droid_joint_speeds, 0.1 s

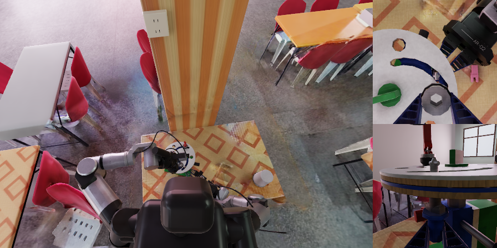R joints -23 -40 80 -80 134 55 76, 308 -4 179, 59 79 17, 80 -60 1, 16. L joints -78 67 -67 -126 87 57 93, 307 24 299, 7 -51 -86, -99 -13 0, 33. Camera 37 -32 1314, 48 2 -88, 0 -100 -2

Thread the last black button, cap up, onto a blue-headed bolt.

[0.00, -0.06, -0.02, -0.10, -0.02, -0.04, -0.02, 1.00, 0.00, 0.00, 0.00, 0.00, 0.00, 0.00, 0.00, 1.00]
